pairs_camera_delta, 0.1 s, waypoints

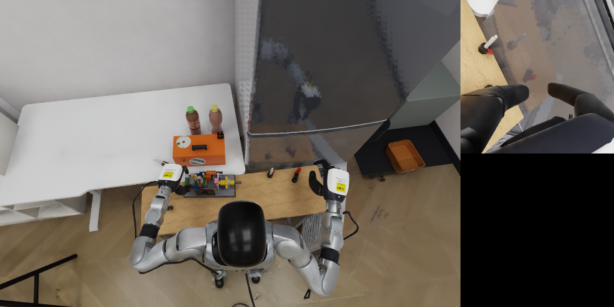R 333 59 982, -40 -43 81, 32 -89 -31, 24, tips -19 104 186, -19 140 195, -18 101 111, -37 101 107, -57 105 101. L -200 119 1129, 40 21 89, -2 -97 24, 51, tips 10 89 195, 11 155 198, 12 102 112, 31 108 109, 50 113 101. Camera 1120, -1 -46 -89

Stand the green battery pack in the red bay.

R: position x=+0 y=+0 z=+0 rotation rx=-0.1 ry=+0.2 rz=-0.2 grip=+4 thumb thumb_x=+0 thumb_y=+0 thumb_z=+0 index index_x=+0 index_y=-1 index_z=+0 middle middle_x=+0 middle_y=+0 middle_z=+0 ring ring_x=+0 ring_y=+0 ring_z=+0 | L: position x=+0 y=+3 z=+5 rotation rx=+0.0 ry=-0.3 rz=+0.6 grip=-51 thumb thumb_x=+0 thumb_y=+0 thumb_z=+0 index index_x=+0 index_y=+0 index_z=+0 middle middle_x=+0 middle_y=+0 middle_z=+0
